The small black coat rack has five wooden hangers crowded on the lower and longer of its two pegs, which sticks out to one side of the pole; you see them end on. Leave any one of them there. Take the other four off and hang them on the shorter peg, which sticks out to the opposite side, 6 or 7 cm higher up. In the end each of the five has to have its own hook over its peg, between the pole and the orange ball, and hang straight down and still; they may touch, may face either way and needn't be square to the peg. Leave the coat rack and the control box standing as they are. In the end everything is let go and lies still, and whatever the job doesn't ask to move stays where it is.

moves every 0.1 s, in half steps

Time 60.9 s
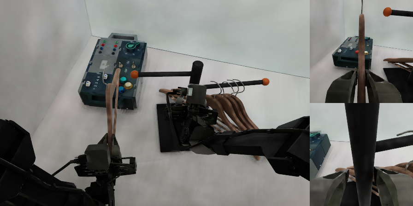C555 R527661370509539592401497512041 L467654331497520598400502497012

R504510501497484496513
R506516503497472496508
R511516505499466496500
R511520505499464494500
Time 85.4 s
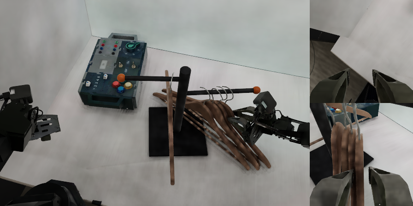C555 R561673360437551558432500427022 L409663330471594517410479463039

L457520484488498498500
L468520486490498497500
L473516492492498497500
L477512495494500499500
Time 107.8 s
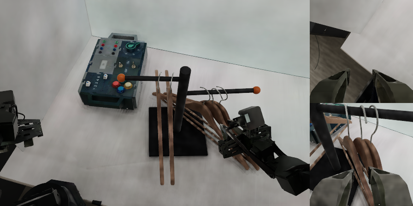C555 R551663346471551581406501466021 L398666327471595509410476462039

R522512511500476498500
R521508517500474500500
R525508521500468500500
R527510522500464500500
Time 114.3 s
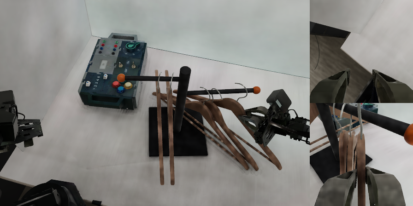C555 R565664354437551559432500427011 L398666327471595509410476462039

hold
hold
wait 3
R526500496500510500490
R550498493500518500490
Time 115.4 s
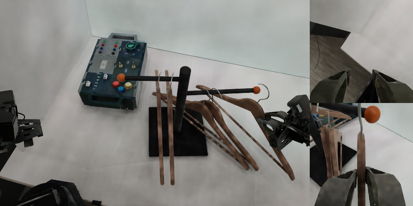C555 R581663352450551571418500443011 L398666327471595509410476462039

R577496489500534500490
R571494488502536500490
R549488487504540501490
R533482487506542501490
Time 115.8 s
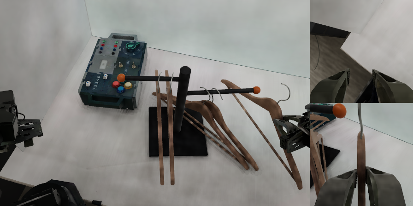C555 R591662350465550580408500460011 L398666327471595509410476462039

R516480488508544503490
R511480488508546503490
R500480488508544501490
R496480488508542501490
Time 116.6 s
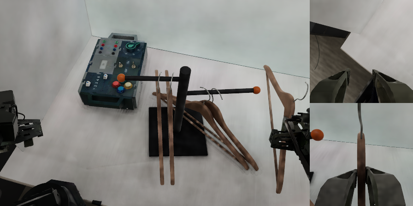C555 R595652345514539591401502514011 L398666327471595509410476462039

R495484493504524501490
R493484493505520503490
R491480495505518503490
R492476497502516502490
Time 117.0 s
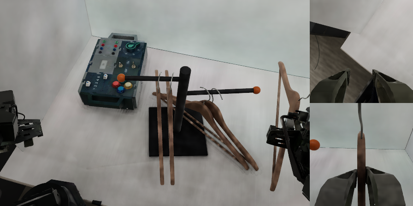C555 R595648344526535590404503527011 L398666327471595509410476462039

R488466500502512502490
R486454502505510503490
R485436506506504503490
R481424511506500503490
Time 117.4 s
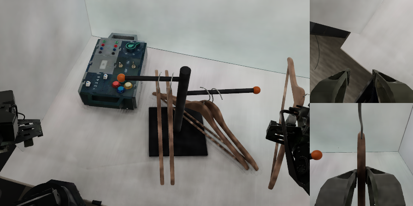C555 R594640342532533589406503533011 L398666327471595509410476462039

R482426513506498503490
R478428513505496503490
R480432513504496501490
R478432513506494503490
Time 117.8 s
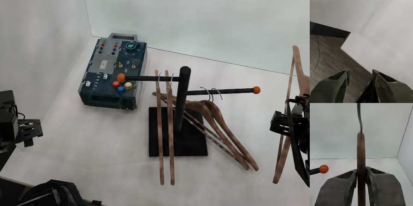C555 R593629342532531589406503533011 L398666327471595509410476462040

R478428513506494503490
R476420513506494501490
R458404514506492501490
R443390514506490501490
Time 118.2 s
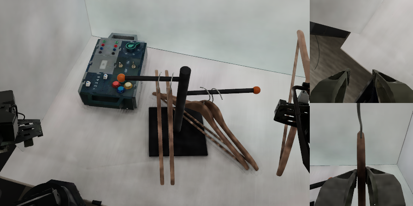C555 R589615343531528591405503532012 L398666327471595509410476462040

R427396514506486501490
R419408513504484501490
R415426512504482499490
R415436512504482497490
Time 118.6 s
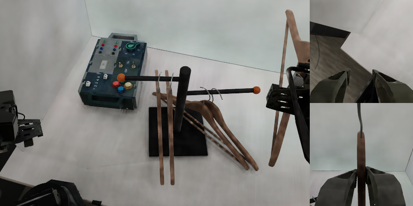C555 R577602343525526593403501525012 L398666327471595509410476462040

R411446514501482496490
R409452515501482496490
R405458513501480496490
R405462513503480495490
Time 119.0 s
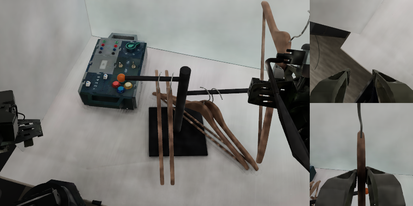C555 R565597343517527595402501518012 L398666327471595509410476462040

R403464512504480497490
R401466512504480497490
R399470512501480496490
R398472510503482495490
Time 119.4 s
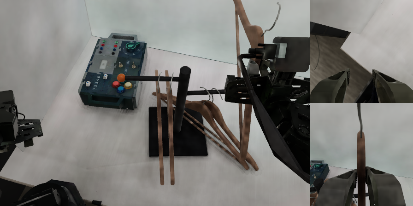C555 R549593344507527596400501507012 L398666327471595509410476462040

R398474508504482497490
R396472506504482497490
R396476506504482497490
R396476504504484497490
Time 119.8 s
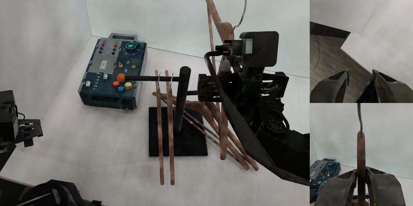C555 R534591344499528596400501499011 L398666327471595509410476462040

R397478502504484497490
R395480501504484497490
R395482501506486497490
R395484499506486497490
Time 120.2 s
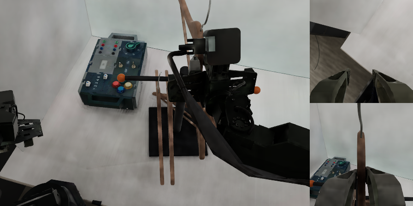C555 R520590344494528596400502493011 L398666327471595509410476462040

R395486497504488499490
R394488495504488499490
R396488494506490499490
R396490490506490499490
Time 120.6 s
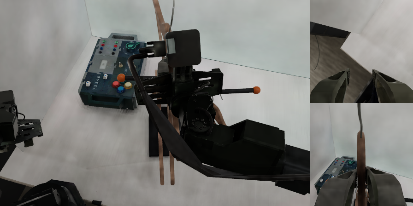C555 R505591343490529595401502489012 L398666327471595509410476462040

R396494490506490499490
R395496488506492499490
R398498490506492501490
R397500488506492501490
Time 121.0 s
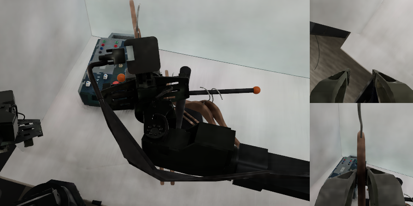C555 R492593342488529595401502487012 L398666327471595509410476462040

R399506488504492499490
R401510488504492499490
R406520489502492502490
R410526490502492502490
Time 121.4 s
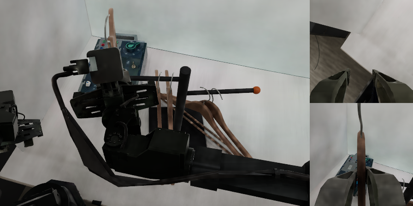C555 R476599341487530594401503485011 L398666327471595509410476462040

R416534493500492502490
R423542495500492500490
R435552497498492500490
R445558498496492501490
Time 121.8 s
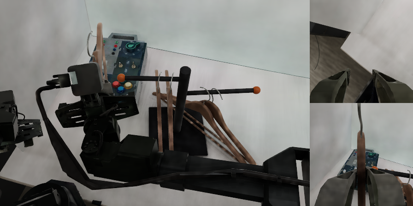C555 R467610341486534593401504484011 L398666327471595509410476462040

R460562502496494501490
R473566506496494501490
R481572509496494499490
R490576514496496499490
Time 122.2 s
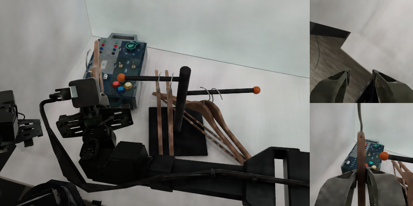C555 R464623342485539591402502483011 L398666327471595509410476462040

R494578515495496497490
R494576515495494497490
R496570517497494496490
R498558516
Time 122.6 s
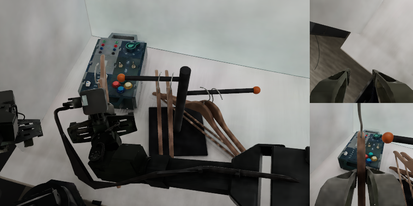C555 R465635344485543589402502483011 L398666327471595509410476462040

R496546515502496498490
R493526509
R493520509
R493516509504494499490
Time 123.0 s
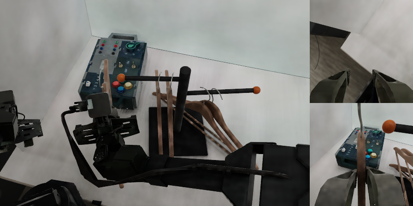C555 R466643346485544589401502483011 L398666327471595509410476462040

R495518511
R495516509
R493514507
R493512505
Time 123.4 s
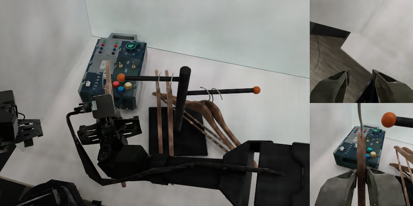C555 R467646348485544589402502483011 L398666327471595509410476462040

R493512507
R493512505
R491506505
R490502501
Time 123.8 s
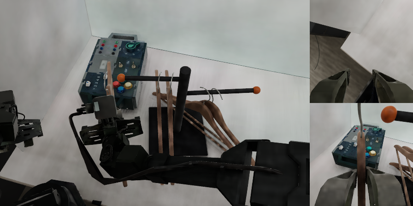C555 R468648349485544589402502483011 L398666327471595509410476462040

R488498500
R488496500
R490496499
R490496499
R492496499
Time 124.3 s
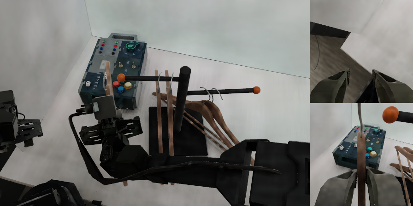C555 R467648349484543589402503481011 L398666327471595509410476462040

R492498499
R494498499
R496496499
R496496499
R496496501
R496496501
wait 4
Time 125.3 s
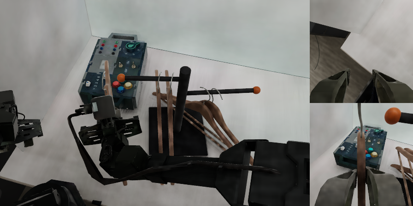C555 R467648349484543589402503481011 L398666327471595509410476462040

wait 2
R522502499496504501490
R542504496494508499490
R564504495492512499490
R577496499492516499490
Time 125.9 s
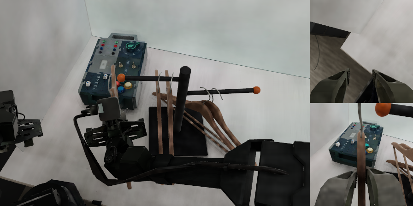C555 R472650348487546588401503484011 L398666327471595509410476462040

R583496503490516501490
R585498502490516501490
R577508518494514501490
R562518528496512501490
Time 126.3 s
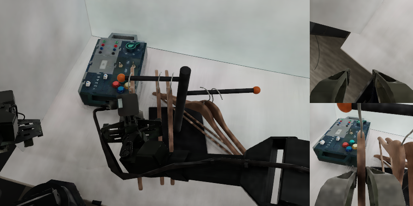C555 R484651350495550586400503492011 L398666327471595509410476462040

R543516522498508500490
R536516523498506500490
R529520520500504500490
R529522522500506500490
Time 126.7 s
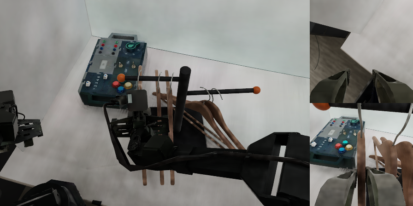C555 R489653354497550587400501496011 L398666327471595509410476462040

R529524520500506498490
R520528513
R518528510
R515528506
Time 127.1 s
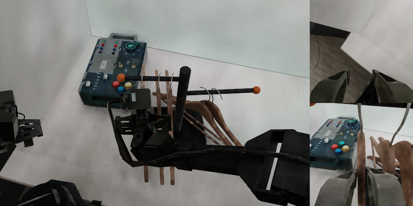C555 R490655357498550587400501497011 L398666327471595509410476462040

R517528508
R517528508
R517526508
R514522502
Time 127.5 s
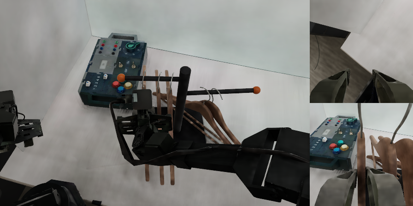C555 R491658358498550587400501497011 L398666327471595509410476462040

R512518500
R514514498
R514514498
R512514498
R512514498
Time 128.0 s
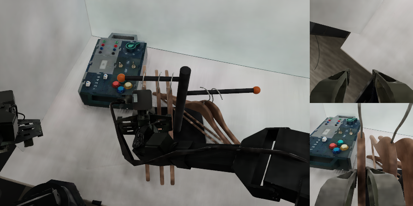C555 R491658358498549587400501497011 L398666327471595509410476462040

R512512498
R512512498
R508508501
R508508499
R506508499
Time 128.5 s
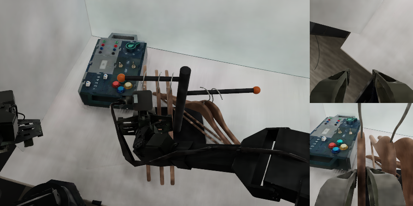C555 R492658358498549587400502497012 L398666327471595509410476462040

R506506501
R504504501
R504502501
R504502501
R504502501
R504502501
R504502501
R504502501
R504502501
R504504501
R504502501
R504504501
R504502501
R504502501
R504502501
R504502501498502500514
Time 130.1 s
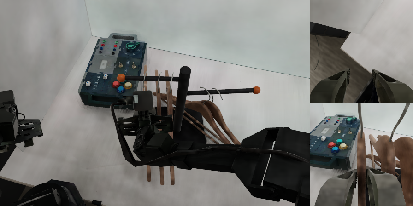C555 R492659358499550587400502497012 L398666327471595509410476462040

R504502501498502500509
R500500502500500498506
R488490498
R485490494504494499500
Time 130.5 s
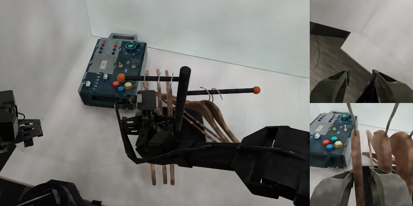C555 R494661359501552586400502500021 L398666327471595509410476462040

R488490498
R488480475
R491468453
R510462440
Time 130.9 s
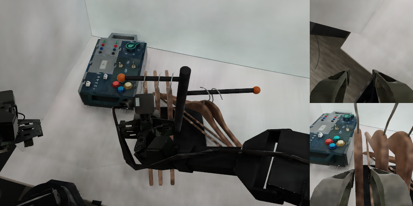C555 R493660355501551586400503499021 L398666327471595509410476462040

R528460438
R554474452
R570488468
R578498481
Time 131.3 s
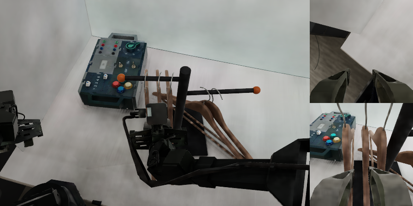C555 R502656345499551586400503497021 L398666327471595509410476462040

R581504487
R586506492
R588508492
R588510494500500502500
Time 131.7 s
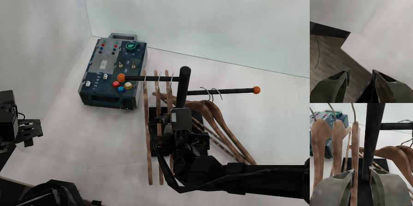C555 R516657343499550586400503497021 L398666327471595509410476462040

R586512496500498500500
R587512498500494500500
R587512500500492500500
R585514504498490500500
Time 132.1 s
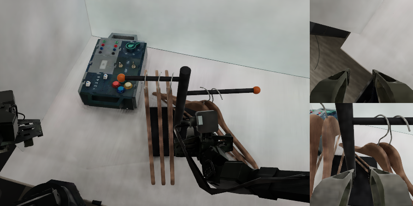C555 R529659343495550586400503493021 L398666327471595509410476462040

R584514507498488500500
R572516506498486500500
R559514506500484498500
R547514506500484498500
